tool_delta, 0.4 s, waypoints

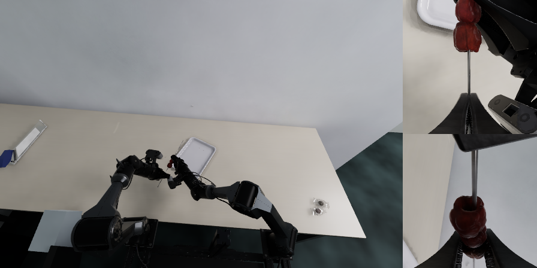R -137 779 447, -60 6 80, -6 -100 3, 19. L -179 777 354, 41 89 22, 88 -32 -35, 1. Camera 919, 1 79 62, 100 -1 0

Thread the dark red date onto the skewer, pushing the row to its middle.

R500500500500500501535 L501500501500500500499
